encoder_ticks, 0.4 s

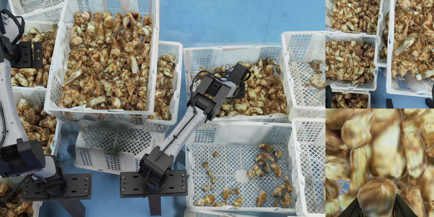R joints -37 188 135 -8 0 -32, 473 -505 97, 38 -29 -88, -14 -96 25, 30. L joints 13 77 99 -83 6 11, 276 197 702, 49 1 -87, 1 -100 -1, 98. Camera -352 -164 1627, 44 -2 -90, -4 -100 0
1628,4189,3581,1960,2046,1688,30,2200,2922,3173,1098,2113,2179,98

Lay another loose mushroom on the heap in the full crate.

1627,4190,3584,1959,2045,1688,48,2200,2922,3173,1098,2113,2179,98
